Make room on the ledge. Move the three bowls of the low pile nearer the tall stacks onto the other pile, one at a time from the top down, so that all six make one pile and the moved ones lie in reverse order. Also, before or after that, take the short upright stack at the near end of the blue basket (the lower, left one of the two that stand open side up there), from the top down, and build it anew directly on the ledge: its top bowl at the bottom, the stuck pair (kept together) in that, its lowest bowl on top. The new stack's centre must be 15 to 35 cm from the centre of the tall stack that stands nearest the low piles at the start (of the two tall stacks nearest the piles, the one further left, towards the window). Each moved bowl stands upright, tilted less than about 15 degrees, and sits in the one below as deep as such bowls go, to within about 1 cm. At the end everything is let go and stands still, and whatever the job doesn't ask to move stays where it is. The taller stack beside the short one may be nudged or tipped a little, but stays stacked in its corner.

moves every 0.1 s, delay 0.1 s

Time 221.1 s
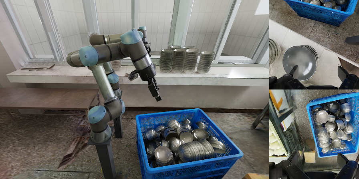C531 R533583373546589498506499600087 L532594594515599505411515458088

hold
hold
hold
hold
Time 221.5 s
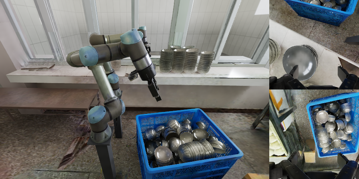C531 R533583373546589498506499600087 L532594594515599505411515458088

hold
hold
hold
hold
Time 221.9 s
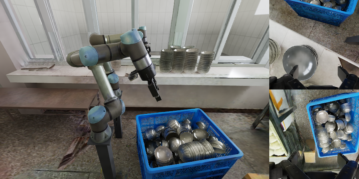C531 R533583373546589498506499600087 L532594594515599505411515458088

hold
hold
hold
hold
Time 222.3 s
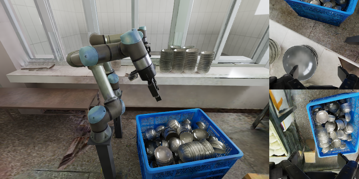C531 R533583373546589498506499600087 L532594594515599505411515458088

done
